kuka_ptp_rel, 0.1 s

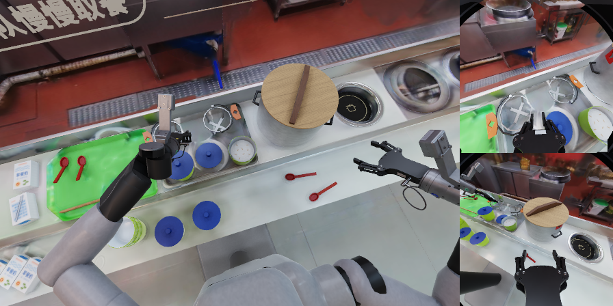R joints -64 46 106 -122 47 59 71, 262 -433 264, 76 30 -57, 38 -92 3, 70. L joints -83 37 76 -98 -127 45 56, 556 61 131, 58 -26 -77, -38 -92 2, 22. Camera 187 4 845, 32 -11 -94, -31 -95 0

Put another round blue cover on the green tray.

L: PTP_REL {A1 -0.30, A2 4.83, A3 -0.04, A4 -4.94, A5 -0.48, A6 0.48, A7 -1.41}
L: GRIP(22.0)
